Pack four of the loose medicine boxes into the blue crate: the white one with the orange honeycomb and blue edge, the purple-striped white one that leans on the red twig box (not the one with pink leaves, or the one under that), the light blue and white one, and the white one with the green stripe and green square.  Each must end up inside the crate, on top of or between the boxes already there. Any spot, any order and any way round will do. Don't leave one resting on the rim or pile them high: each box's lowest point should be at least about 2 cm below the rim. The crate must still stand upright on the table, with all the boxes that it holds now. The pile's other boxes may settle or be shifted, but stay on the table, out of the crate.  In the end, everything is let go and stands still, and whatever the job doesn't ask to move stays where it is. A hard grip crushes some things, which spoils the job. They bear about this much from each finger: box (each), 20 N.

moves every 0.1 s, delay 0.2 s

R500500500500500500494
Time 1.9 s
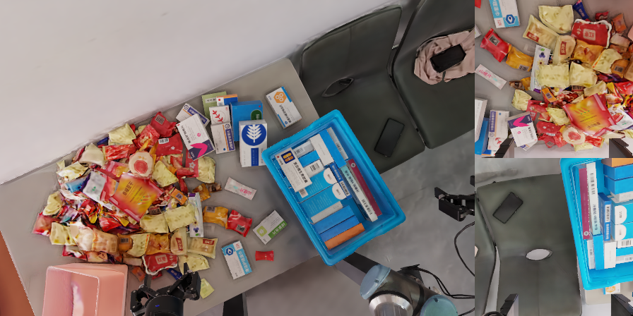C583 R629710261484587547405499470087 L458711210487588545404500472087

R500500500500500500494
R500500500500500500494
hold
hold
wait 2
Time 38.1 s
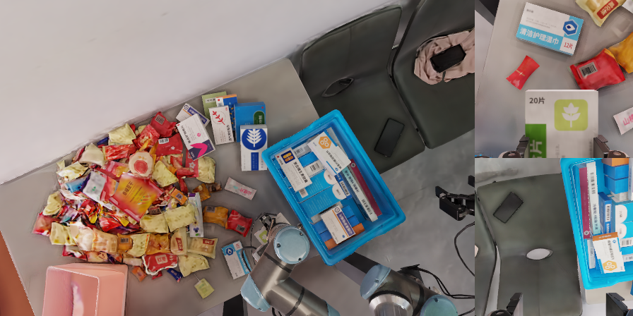C583 R629710261484587547404499470080 L528771225499600500437500577060

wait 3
L506501502
L512501504
L530502508500501500500
L546504513500502500500
L567505518500504500500
L583506522500505500500
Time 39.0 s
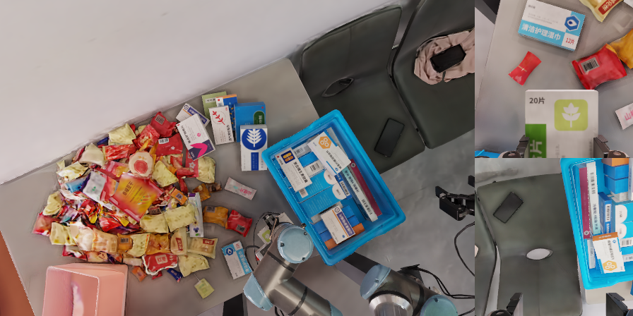C583 R629710261484587547404499470080 L532770226500600500437500578060

L594506525500506499500
L601507526500507499500
L604507527500508499500
L606508527500508500500
L607508528500508500500
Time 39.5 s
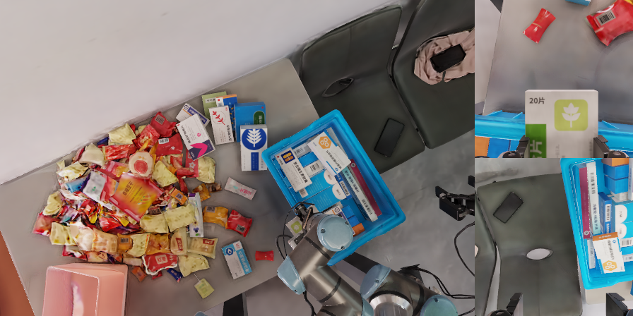C583 R629710261484587547404499470080 L556772232500600500441500581060

L607508528500508500500
L598512525500506500500
L589516523500505500500
L567527517500503500500
L547536512
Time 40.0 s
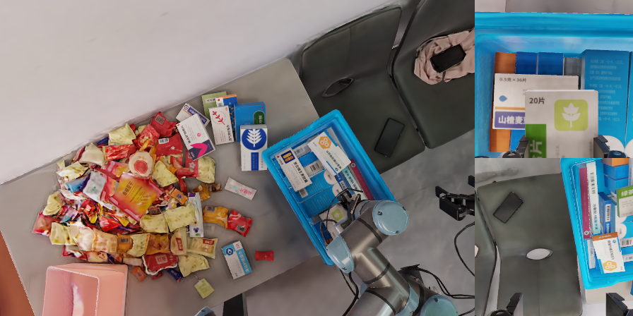C583 R629710261484587547404499470080 L588773241501600500448500586060

L528538507
L515538504
L508533502
L503528500
L501520500500500500513
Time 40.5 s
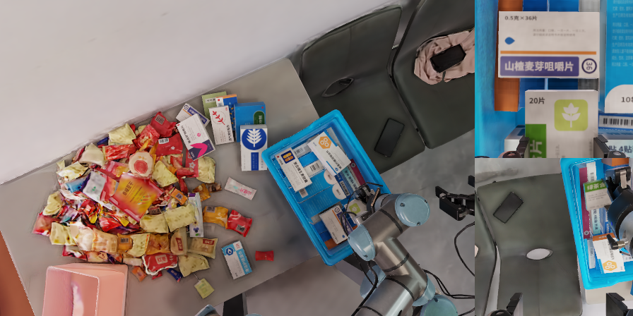C583 R629710261484587547404499470080 L602782244501600500450500587060

L500514500500500500513
L499509500500500500513
L499506500500500501512
L499504500
L499503500
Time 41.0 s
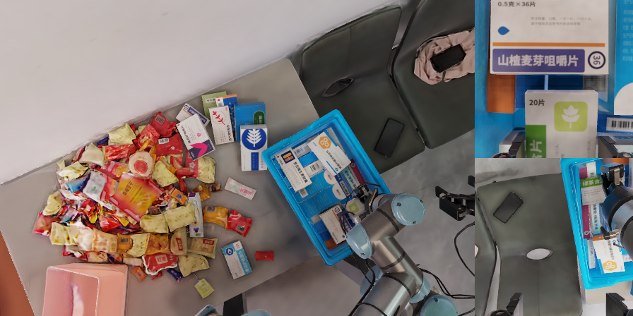C583 R629710261484587547404499470080 L602787244501600500450500587072

L499503500
hold
hold
hold
hold
